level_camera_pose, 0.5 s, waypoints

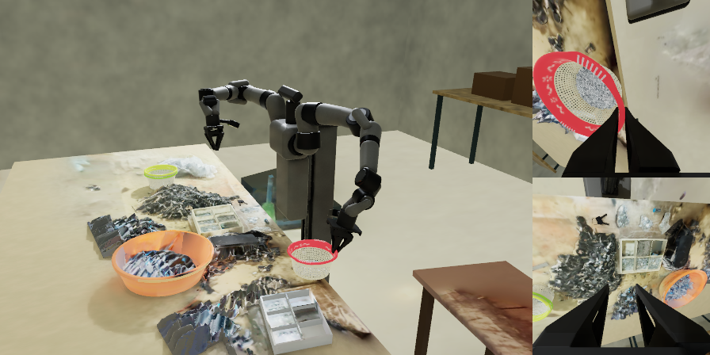R -212 557 1889, 9 98 -20, 31 -21 -93, 40. L 220 732 1328, -28 96 -5, 95 28 16, 9. Base. Camera 834, 0 34 94, 100 0 0
R447639722509598480531479407040 L555683582472596495595528516009 B500500500

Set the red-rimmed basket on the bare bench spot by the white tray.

R447639722509597479530478407040 L554685582472596495595528516000
